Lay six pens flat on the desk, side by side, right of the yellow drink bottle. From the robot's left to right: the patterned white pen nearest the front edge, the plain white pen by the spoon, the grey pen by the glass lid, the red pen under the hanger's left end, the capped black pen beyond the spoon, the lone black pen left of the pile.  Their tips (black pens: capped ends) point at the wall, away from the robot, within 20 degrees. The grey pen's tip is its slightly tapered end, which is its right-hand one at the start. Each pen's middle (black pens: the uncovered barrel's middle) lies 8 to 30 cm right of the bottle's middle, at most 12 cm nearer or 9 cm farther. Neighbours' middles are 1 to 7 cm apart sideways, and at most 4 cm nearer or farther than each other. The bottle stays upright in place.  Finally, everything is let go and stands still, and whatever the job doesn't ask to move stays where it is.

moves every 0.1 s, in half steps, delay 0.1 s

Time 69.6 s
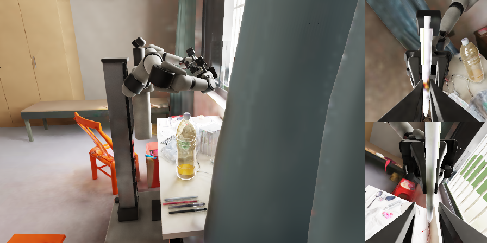C518 R527538576487501599586450512030e477526463 L524532572519512403414550490009e440514663

L496498498
R498500502500500498469 L496498498
R498500502500500496469 L496498498
R498500502500500496483 L496498498
R496502503500498498492
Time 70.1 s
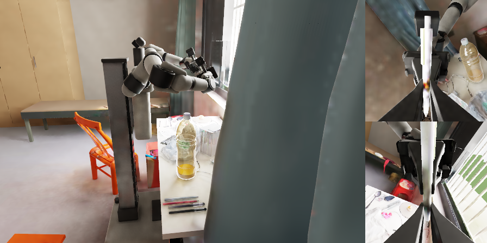C518 R528538576488500599586450511008e477526463 L524532572519512402414550490008e440514663

R496502503498498498492
R498500504500500498492
R496500503
R496500501
R496500503
R496502503
R496502503
R496500503
R496500503
R496500503
R496500501 L500500502498500500517
R494502501 L500500502498500500517
R496502501 L500502500500500500514
L502504500
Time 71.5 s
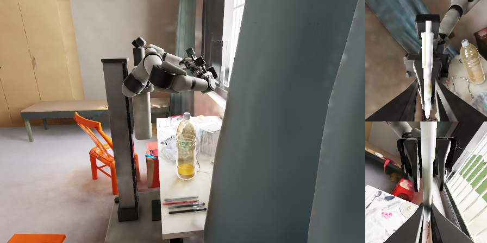C518 R527538576487500599586450511009e477526463 L524531572518510402415551489024e440514663

L502504500
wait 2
R498500500 L502504502
R498500498 L501504504
R500500484496500498492 L497506512
R502502470495500495492 L493510521504498502500
R501506442485500490492 L487524541509498505500
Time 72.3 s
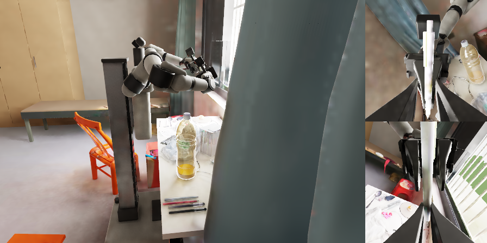C518 R527538574487502599585448512009e474523462 L523531573518511402415551490024e437513663

R502508422478500485492 L481534554515496508500
R505512392464502478492 L472552567521494511500
R503514377457502473492 L464564576527492511500
R499516363446502463492 L458578583535490514500
R495520358441502458492 L453582585536490515500
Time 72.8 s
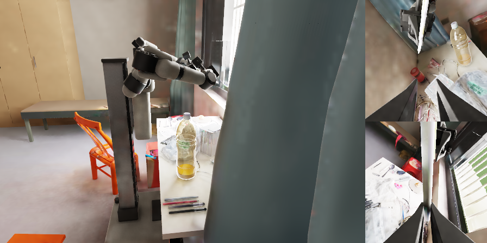C518 R525542552488529595575440528009e461511461 L517542587521527406412546494024e427506660

R494518352439502458492 L448586582538492517500
R494520352436502460492 L448586582538492517500e443484469
R492518352437502458492 L446588582538490517500e447490471
R492516354439500458492 L455578585541490513500
R494514354440500462492 L453576585539490513500
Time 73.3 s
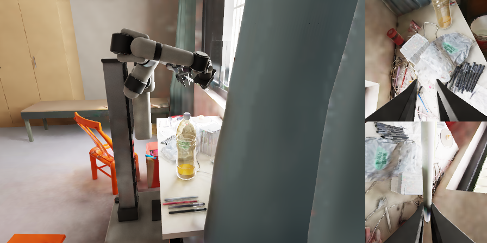C518 R522549513509579561548443567009e440498466 L503566609521561424406535502024e413500652

R492516356440498464492 L447586586538490517500
R486520355441496471492 L447586586538488517500
R482524353442494479492 L447588586536488517500
R479530356443492487492 L447586586536488517500
R475538362444490493492 L447586586538488517500
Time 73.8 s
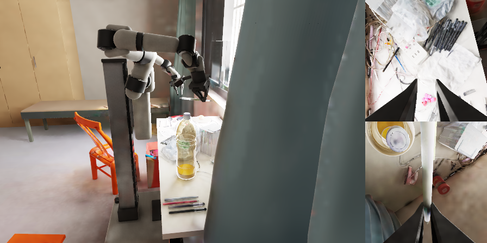C518 R518558476526596513533479592009e429495469 L490587629516584449403522505024e409497648

R470554380454488500492 L445584586538486517500
R469568391461486505492 L445584584536488517500
R466590415473486509492 L446582580534490516500
R468604436483486510492 L448582578533490514500e508516513
R467622458494484513492 L453580569529490512500e516520518
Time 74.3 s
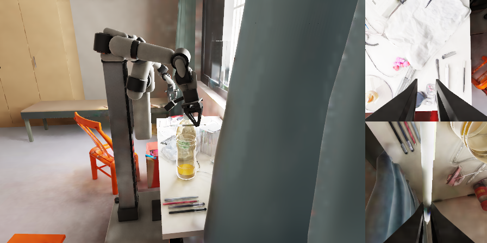C518 R509578450522596485521511597009e429499468 L477608649507598479400507500024e411498649

R467634470500482514492 L466576560525494509500
R471646490506480513492 L476572549517496506500
R478646501511480511492 L469578542513496510500
R486644512515478510492 L474574535511496507500
R491644521517476508492 L478572532509498505500
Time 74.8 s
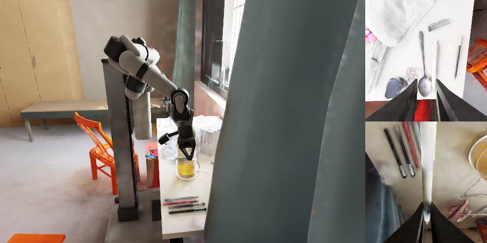C518 R503613447515599493503507600009e442505464 L471626662503600495400503497024e417504654

R495630528515478506492 L477564525505498505500
R495616528515482506492 L479556524505498505500
R495584522512486503492 L484542518506500503500
R496562516508490503492 L488532513
R497534510506494503492 L491518509
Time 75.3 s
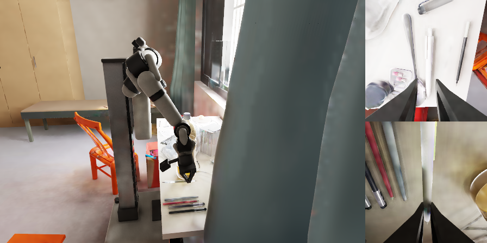C518 R502638453511599506488495599009e458516461 L467638666501600498400501497024e424510659

R498516498 L493510507
R500506498 L495504507
L495504507
L495502505
L496502503
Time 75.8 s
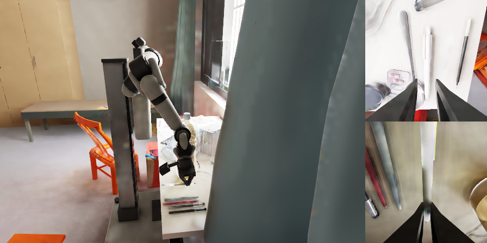C518 R501641452510599507488494599009e460519460 L467639667501600499400501497024e425511660

L496502503
L496502503
L498502504
L496502503
L496502501
L496502501
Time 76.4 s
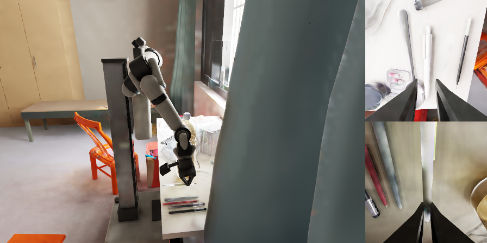C518 R502641452511599507487494599009e460519460 L467639667501600499400501497024e425512660

L498502504
L498502502
R500502500 L498504502
R500504500 L498506502
R500512502 L498516504
R502518502 L498524504
R501526504 L498532504
R503530504 L500538502
R501526504 L500532502
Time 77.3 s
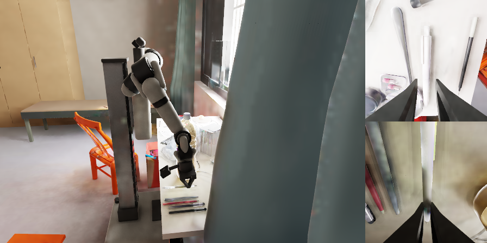C518 R502644453511599508486494599009e462521460 L466644667501600499400501497024e428515661

R502520502 L500526500
R502510498 L502514502
R502506496 L503506504
R500502498 L505500505
L505500507
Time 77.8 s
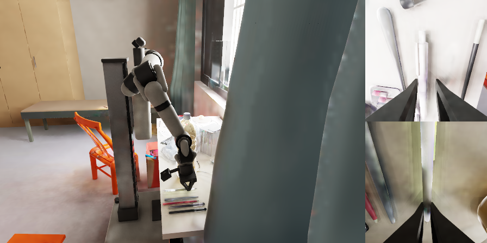C518 R502648453510599508486493599009e464524460 L466649667500600499400500497024e430518663

R500500500498502500514 L503500506
R500500498498502500508 L503500506
R500500498500502500506 L503498504
L503498504
L503498504
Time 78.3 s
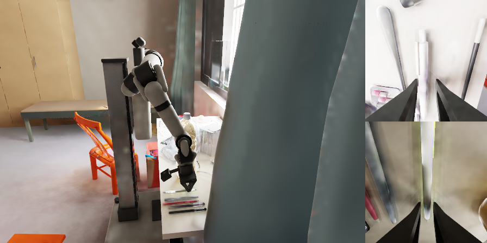C518 R502648453510599508486494599017e464524460 L465649667500600499400500497024e430519663

L503498504
L503498504
L503498504
L501500504
hold
hold
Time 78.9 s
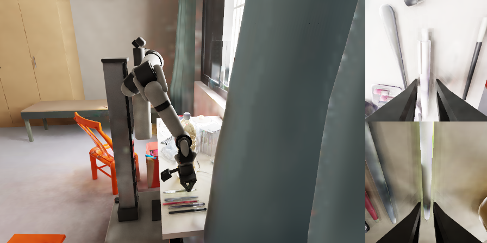C518 R502648453510599508486494599017e464524460 L466649668501600499400501497024e430519663

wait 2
R500498500 L500500500500500502476
R498496500 L500500500500500502476
R498484498498502500500 L500500500500500502490
R499472496 L498500498500500500492
R499444490496506498500 L500500498500500500491
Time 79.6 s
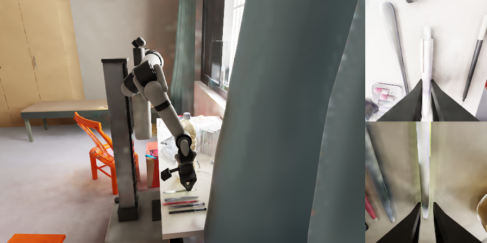C518 R503647454511599508487493599017e463522460 L466649668500600500400500497010e431519663

R496424483492508497500 L498500498500500500491
R497396473488514497500 L498496498500500500491
R500378470484516496500 L498490498
R504360466483520494500 L498476498
R508352469483522494500 L499462496
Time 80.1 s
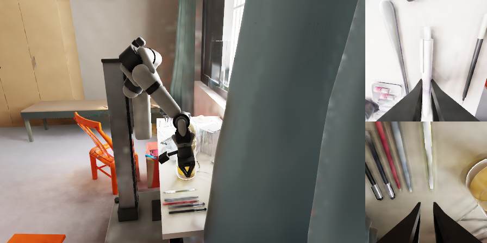C518 R501621449512599497498503600017e448509463 L466647668500600500400500496010e429516662

R517350480485522490500 L501438490496502500491
R517352490485522488500 L500422482492502499491
R526356505492520487500 L511402475489502495491
R530358516496518483500 L516390466487502494491
R534370534502516484500e463474520 L528386451481504492491
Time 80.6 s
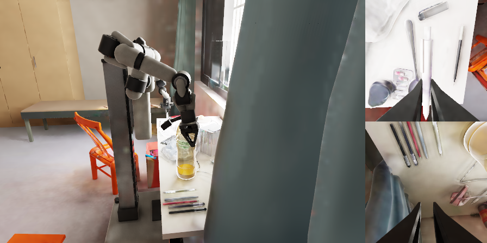C518 R507588448518597486516511598017e432500467 L468630663502600494400501497010e421507657

R534380551508516487500e476476517 L539386444477506489491
R525406572521514493500 L543394431471508488491
R520426587531514496500 L546402421469508486491
R525434606541512497500 L551408414465508486491
R522450620548512500500 L551410410464510485491
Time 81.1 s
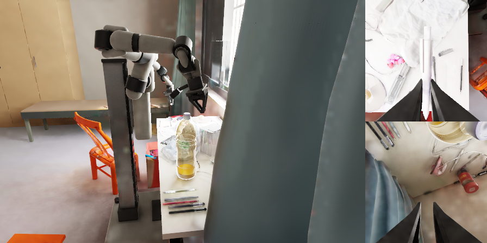C518 R518558469529595505531486594017e428495470 L480602644511593466401512500010e409498648

R515468627555510511515 L553410410464510483491
R515470627555510515515 L552410406464510483491
R515476625556508523510 L552410404464512485491
R509482624555504529500 L552412402464512485491
R509488620556502535500 L553412400464514483491
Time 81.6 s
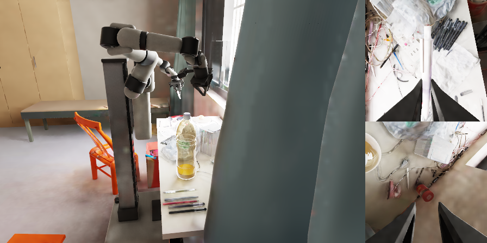C518 R522549499520586546543450575031e434494469 L493582624520578440403525500010e409498648

R507490622556500539500 L553410400464514483491
R509490622556500539500 L553410400464514483491
R507488624556498539500 L551410399462514485491
R505486624558498539500 L551410399462512483491
R505484626558496539500 L551408399462512483491
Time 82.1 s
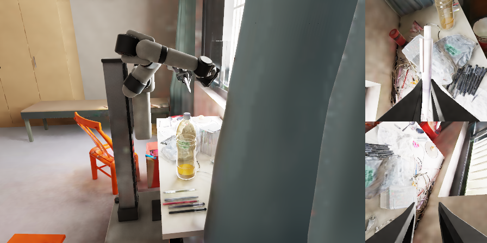C518 R526543532496551586565436541031e451503463 L509557599523548415408538496010e418503655

R505486622556498539500 L546410401464512483491
R507482620554500537500 L546412403464512483491
R503484609545498530500 L539424416467510486491
R499486603538498523500 L535434426471510488491
R495488588524498515500 L526454449481508492491
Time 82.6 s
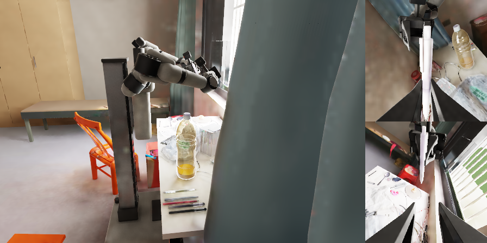C518 R529539560488508599583446515031e467518460 L521536577520518404413549491010e432509661

R490494577515498510500 L519466462485506494491
R490498561508498503500 L509482477490502497491
R487498553 L503490488e511494493
R489498537 L499496496e503490492
R490498529 L499492496
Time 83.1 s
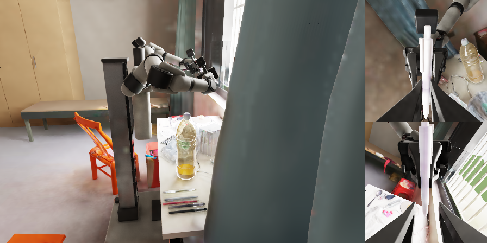C518 R528538574487500599586450511031e475527462 L524533573520512403413549488010e439511661

R494500515 L497490494
R495500509 L499494496
R495500505 L498496498
R496500503 L498496498
R496500503498500498469 L498496498
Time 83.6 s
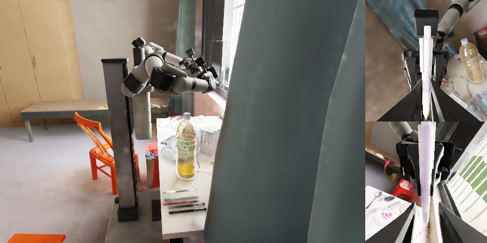C518 R528538576487500599586450511031e477528462 L524533572519511402414549489010e439511661

R496500503498500498469 L498496498
R496500503498500498482 L498496498
R496500501500500498490 L496498498
R496500501500500498490 L496498498
R496500501500500498490 L496498498
L496498498
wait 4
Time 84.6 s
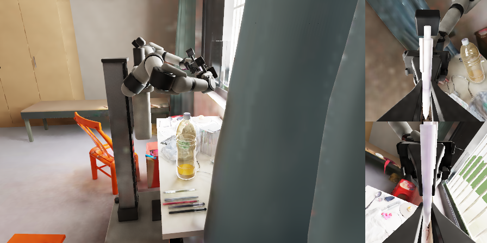C518 R527538576487500599586450511010e477528462 L524532572519511403414550489010e439511661

hold
hold
hold
L500498500500500500515
L502498500500500500515
L502500500500500500513
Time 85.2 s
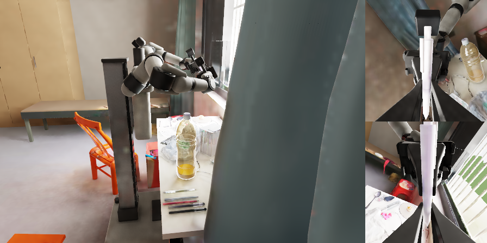C518 R527538576487500599585449512010e477528462 L524532572519511402414550489022e439511661

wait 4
R502500498 L500502502
R502500496 L500502504
R502500482496500498490 L498500518
R502502468 L496500532
R503504442487500492490 L495502556
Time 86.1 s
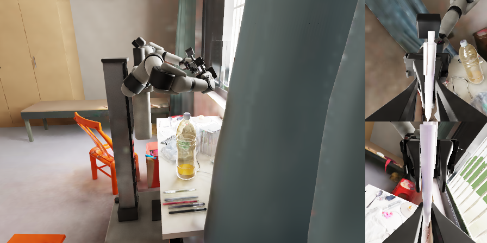C518 R526538574486502599585448513010e474525462 L522531573517510402415551491024e438510661

R504508422477500487490 L497506572
R503510396465502476490 L496506580
R499514379455502470490 L494506580
R496518365446502463490 L496504564
R495522358440500460490 L498504548
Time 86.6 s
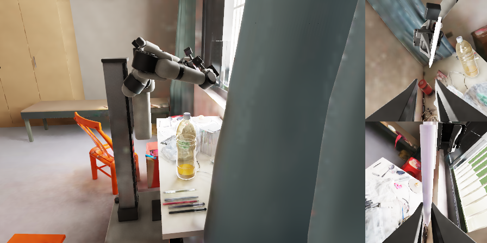C518 R525542549489534593573439531010e459510461 L521531590518511402414551490024e432508660

R493522356437500458490 L499504526
R492522356437500458490 L500504518
R490520356439500458490 L499502510
R492518354438502460490 L501502508
R492516356440500462490 L501502506
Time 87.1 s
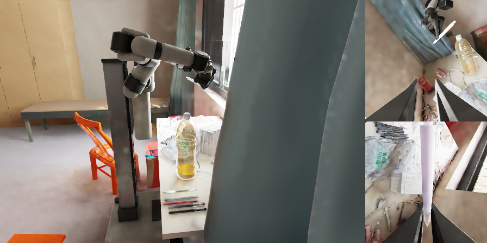C518 R523549513509579561549443566010e441497466 L520531593518510402414551490024e430508660

R487518357440498464490 L501502506
R483524357441494473490 L501502506
R481524357440492479490 L501502506
R479532358443490487490 L501502504
R474540364444488495490
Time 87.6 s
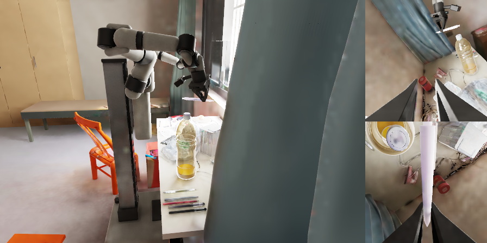C518 R518557476527596513533478592010e429494470 L521532594518511402414550490024e430508660

R473556378452488500490
R471570394461486505490
R468592415475484509490
R468604430483484510490
R466622451492484513490
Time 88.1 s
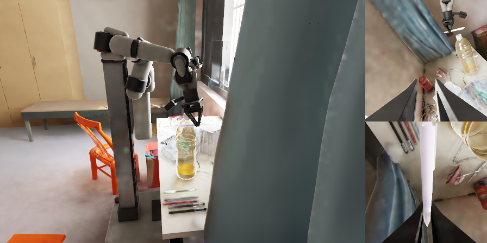C518 R510575451522596486523509597010e428497469 L521532594518511402414550490024e430508660

R468634464498482514490
R470646480504480515490
R475648489508478513490
R483648504511476509490
R484650512513476510490
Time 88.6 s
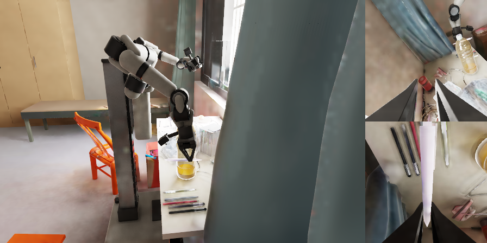C518 R503609443516598489505510599010e440503465 L521532594518511402414550490024e430508660

R490634517513478508490
R492618517511480505490
R492588515509484505490
R490566513507488505490
R495536507504494502490
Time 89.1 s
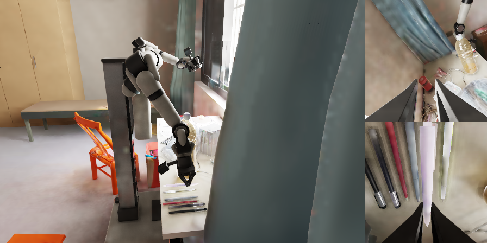C518 R501637445512599500489501599010e457516460 L521532594518511402414551490024e430508660

R498518504
R500506502
hold
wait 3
R500504498
R500506500
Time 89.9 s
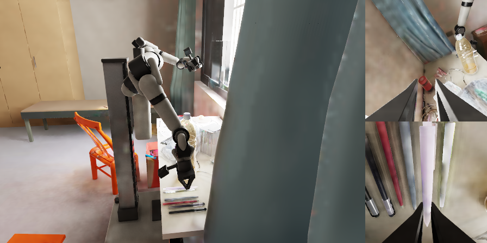C518 R501641446512599502488500599010e460519460 L521532594518511402414551490024e430508660

R500512502
R502518502
R502526502
R504530502
R504526502
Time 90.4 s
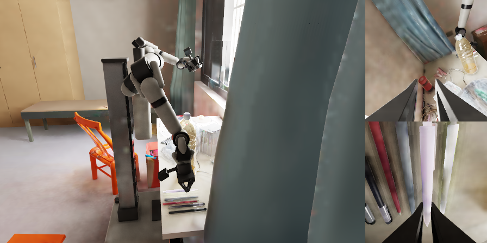C518 R501645446511599502487499599010e461521460 L521532594518511402414550490024e430508660

R504520502
R504510500
R504504499
R504502499
hold
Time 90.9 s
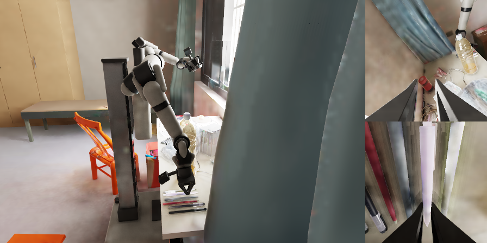C518 R501648447511599502486499599010e463524460 L521532594518511402414550490024e430508660

R504500500500502498514
R502500498500502498506
hold
hold
hold
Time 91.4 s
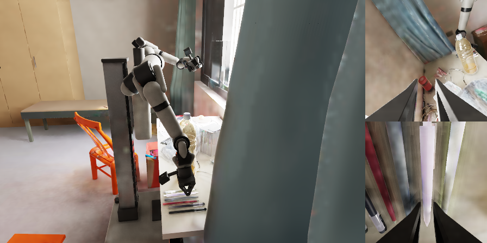C518 R501648447512599503486499599016e463524460 L521532594518511402414551490024e430508660

hold
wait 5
R500498500
R500494498
R500480500
R498466500
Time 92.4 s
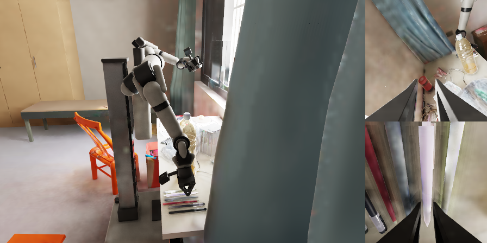C518 R501648447512599503487499599016e462522460 L521532594518511402414551490024e430508660

R499442496496506500500
R497426494492512499500
R501414490490518497500
R504410486488520497500
R503424488488518497500
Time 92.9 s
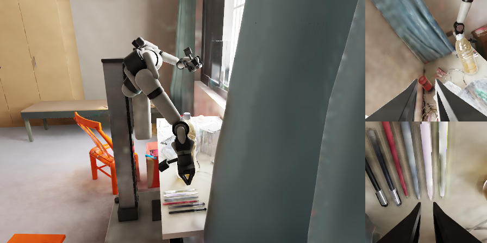C518 R501630445513599495498505600016e454513461 L521532594518511402414551490024e430508660

R505438493490516497500
R502464496494510497500
R502480500
R500492502
R498498504
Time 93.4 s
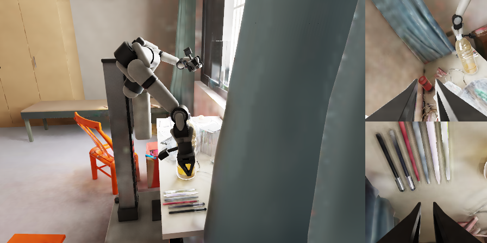C518 R502622444514598489506510599016e447507463 L521532594518511402414551490024e430508660

hold
hold
hold
hold
hold
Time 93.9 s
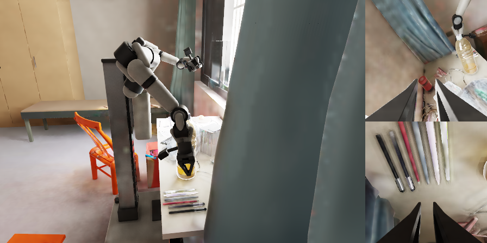C518 R502622444514598489506510599016e447507463 L521532594518511402414551490024e430508660

hold
hold
hold
hold
hold
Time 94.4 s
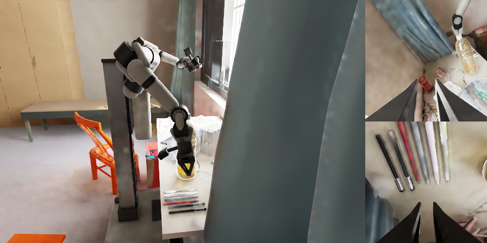C518 R502622444514598489506510599016e447507463 L521532594518511402414551490024e430508660

hold
hold
hold
hold
hold
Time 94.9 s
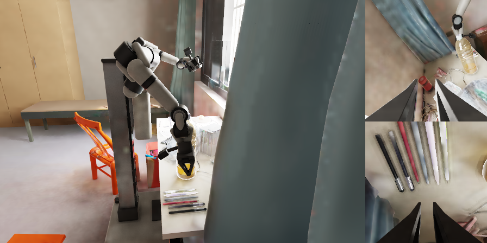C518 R502622444514598489506510599016e447507463 L521532594518511402414551490024e430508660

done
